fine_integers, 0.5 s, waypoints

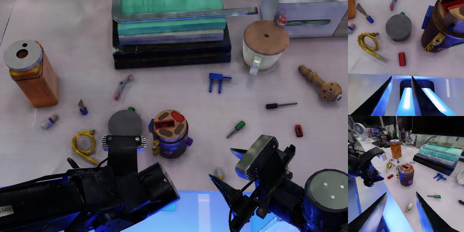R 209 -83 125, 61 72 -33, 76 -65 0, 59. L 206 100 48, 52 8 -85, 1 -100 -8, 34. Camera 6 3 682, 48 1 -88, 0 -100 -1
20928,-8258,12513,-20255,-9318,-14300,5925,20587,10020,4754,-29438,169,-8244,3404

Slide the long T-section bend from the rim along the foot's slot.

20869,-8238,12426,-20199,-9365,-14411,5962,21187,10019,4354,-29444,-1770,-9827,3356
